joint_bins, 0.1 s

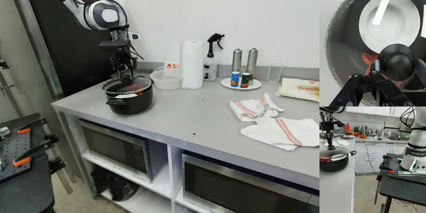R joints -9 24 17 -115 -10 137 -25, 592 84 169, -3 2 -100, -63 78 3, 52. Camera 265 -669 390, 50 74 -45, 80 -60 -8

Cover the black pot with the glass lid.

128 128 128 129 128 127 128 37
